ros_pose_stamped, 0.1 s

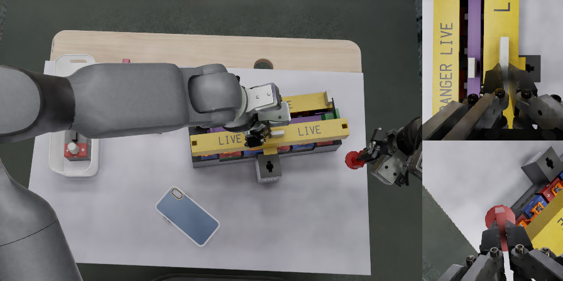R 365 -253 180, 0 31 -95, 43 86 28, 9. L 416 -68 164, 7 -42 -91, -99 -15 0, 8. Camera 108 43 1230, 26 1 -97, 4 -100 0
right_pose: {position: {x: 0.3646, y: -0.2530, z: 0.1801}, orientation: {x: -0.220, y: -0.963, z: -0.151, w: 0.037}}
right_gripper: {position: 0.0090}
left_pose: {position: {x: 0.4158, y: -0.0676, z: 0.1638}, orientation: {x: 0.742, y: -0.635, z: 0.164, w: 0.139}}
left_gripper: {position: 0.0079}

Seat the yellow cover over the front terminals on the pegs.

right_pose: {position: {x: 0.3645, y: -0.2528, z: 0.1802}, orientation: {x: -0.220, y: -0.963, z: -0.152, w: 0.036}}
right_gripper: {position: 0.0000}
left_pose: {position: {x: 0.4126, y: -0.0675, z: 0.1505}, orientation: {x: 0.741, y: -0.635, z: 0.163, w: 0.141}}
left_gripper: {position: 0.0000}
